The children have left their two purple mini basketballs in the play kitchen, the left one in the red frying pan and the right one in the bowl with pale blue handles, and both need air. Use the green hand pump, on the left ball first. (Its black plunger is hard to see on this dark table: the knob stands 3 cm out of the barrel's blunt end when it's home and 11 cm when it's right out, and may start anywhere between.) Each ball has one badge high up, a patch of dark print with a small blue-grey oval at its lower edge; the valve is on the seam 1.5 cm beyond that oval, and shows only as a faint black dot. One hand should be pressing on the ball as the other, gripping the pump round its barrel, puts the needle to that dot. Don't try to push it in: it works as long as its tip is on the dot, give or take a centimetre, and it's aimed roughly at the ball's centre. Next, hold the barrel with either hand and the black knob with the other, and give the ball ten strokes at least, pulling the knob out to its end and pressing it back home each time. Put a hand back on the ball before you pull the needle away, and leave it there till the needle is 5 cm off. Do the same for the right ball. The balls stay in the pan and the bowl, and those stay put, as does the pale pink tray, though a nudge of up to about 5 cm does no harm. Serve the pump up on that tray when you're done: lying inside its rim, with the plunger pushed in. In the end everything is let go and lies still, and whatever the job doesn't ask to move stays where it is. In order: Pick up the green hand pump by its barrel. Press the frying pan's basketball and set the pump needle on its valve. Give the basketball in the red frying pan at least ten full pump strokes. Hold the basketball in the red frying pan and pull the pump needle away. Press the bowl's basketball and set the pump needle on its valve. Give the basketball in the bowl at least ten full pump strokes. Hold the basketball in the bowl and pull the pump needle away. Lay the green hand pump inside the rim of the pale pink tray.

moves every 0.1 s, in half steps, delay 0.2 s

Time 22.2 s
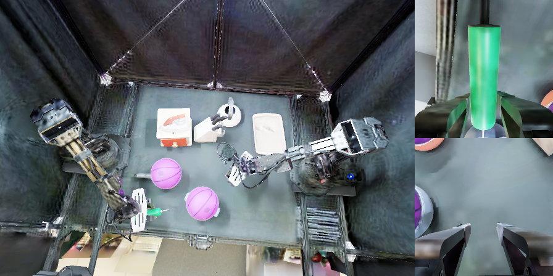C567 R526742313456589509447482417033 L452741271531595494522487403024

R442472504502488502500 L508466495481466479490
R442472504502488504500 L506468496481466479490
R442472504502488504500 L506468496477468482490
R444472504502488504500 L506470498477468482490
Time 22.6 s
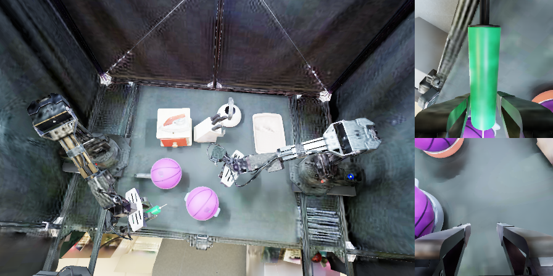C567 R518739313456589507455484412033 L452736271544590493541473413024

R444470504504488504500 L506470498475468482490
R444470504502488506500 L506472500475468482490
R444468504502486506500 L506472500473470482490
R444466504502486506500 L508472499473470482490
